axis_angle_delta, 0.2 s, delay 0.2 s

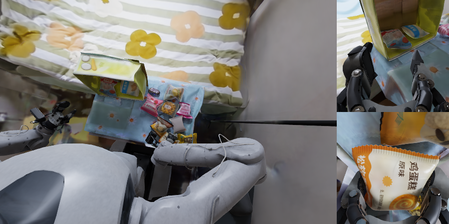R 154 -219 22, 17 -7 -98, 93 -33 18, 92. L 239 350 147, 84 -54 1, -54 -84 1, 55. Camera 215 -202 868, 14 3 -99, 19 -98 0

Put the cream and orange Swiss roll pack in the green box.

right position: 0.0 0.0 0.0; gripper: 8.1
left position: 0.0 0.0 0.0; rotation: -0.47 -0.54 0.70 0.1; gripper: 5.5
